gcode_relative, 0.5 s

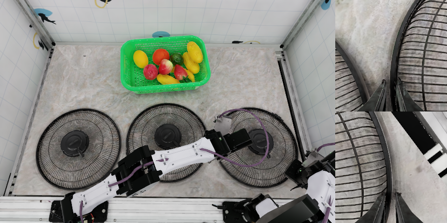R 134 -473 26, 22 -17 -96, -63 -78 -1, 11. L 278 -195 23, 54 -13 -83, -24 -97 -1, 11. Camera -1 -5 857, 42 0 -91, 1 -100 0

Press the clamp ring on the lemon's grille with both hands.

T1 G91 G1 X0.2 Y-0.4 Z71.9 A0.0 B0.0 C0.1 S49.9
T2 G91 G1 X-27.3 Y51.3 Z65.2 A0.2 B0.0 C0.3 S49.7
